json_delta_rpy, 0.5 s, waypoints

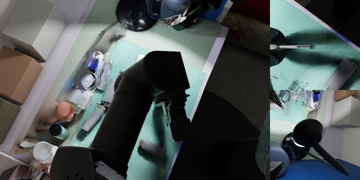R 272 -243 200, 57 4 -82, 12 -99 4, 105. L 188 -41 17, 1 0 -100, 80 60 1, 7. Camera 197 142 878, 9 -21 -97, -91 -40 0

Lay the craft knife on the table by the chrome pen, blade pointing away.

{"left": {"position": {"x": -2.0, "y": -0.4, "z": 10.9}, "rotation": {"roll": -0.1, "pitch": 0.2, "yaw": 0.3}, "grip": 0.03}}
